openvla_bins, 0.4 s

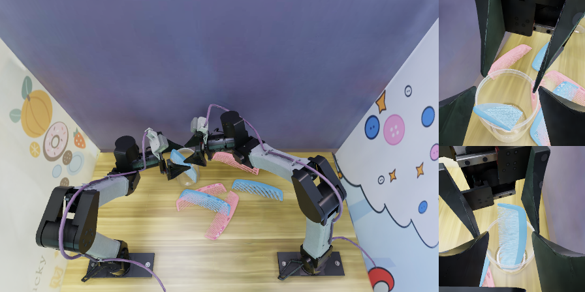R -110 23 891, -98 11 17, -1 -84 54, 59. L -125 38 913, 93 -23 27, 35 78 -52, 85. Camera 951, 1 -55 -84

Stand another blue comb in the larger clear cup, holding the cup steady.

165 137 128 126 163 121 201 127 128 128 128 128 128 214
